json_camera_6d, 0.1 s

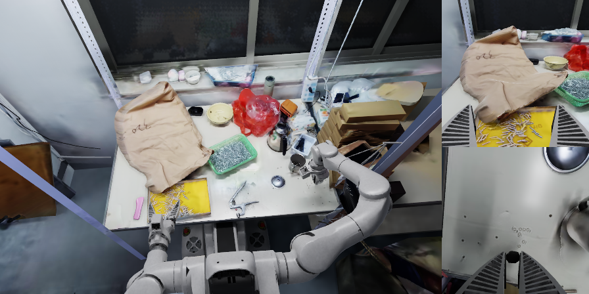R 505 181 1439, 22 49 84, -32 -78 54, 19. L -255 257 1234, -7 -55 83, 100 -8 3, 119. Camera 1378, -3 -56 -83
{"right": {"position": [0.505, 0.181, 1.439], "rotation": [-0.924, 0.382, 0.012, -0.316, -0.781, 0.538], "gripper": 0.019}, "left": {"position": [-0.255, 0.257, 1.234], "rotation": [-0.052, -0.829, -0.557, 0.996, -0.081, 0.027], "gripper": 0.119}}

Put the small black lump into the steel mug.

{"right": {"position": [0.482, 0.133, 1.434], "rotation": [-0.881, 0.472, -0.036, -0.421, -0.747, 0.515], "gripper": 0.013}, "left": {"position": [-0.255, 0.257, 1.234], "rotation": [-0.052, -0.829, -0.557, 0.996, -0.081, 0.027], "gripper": 0.119}}
